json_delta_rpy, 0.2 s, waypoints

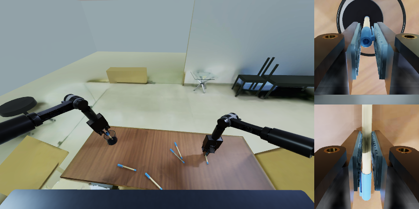R 502 -362 19, -1 0 -100, 8 100 0, 9. L 603 390 137, 20 0 -98, 77 -62 16, 12. Base. Camera 106 -1 820, 78 1 -63, 0 -100 -1

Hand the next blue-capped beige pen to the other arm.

{"right": {"position": {"x": -0.4, "y": -0.7, "z": 1.0}, "rotation": {"roll": 0.0, "pitch": 0.1, "yaw": 0.0}, "grip": 0.08}, "left": {"position": {"x": 0.4, "y": -5.5, "z": -1.8}, "rotation": {"roll": 0.0, "pitch": -0.1, "yaw": 0.0}, "grip": 0.28}}
